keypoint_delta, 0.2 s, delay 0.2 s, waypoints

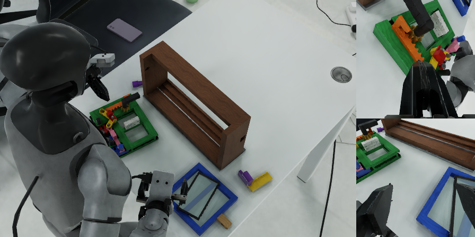R -27 979 465, 15 42 89, 98 3 -18, 79. L -199 996 721, 58 63 -53, -15 -55 -82, 0. Camera 1054, 0 84 55, 100 0 0

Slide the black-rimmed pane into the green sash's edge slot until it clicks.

R501504466526509503528507475 L499501501501498499502498499
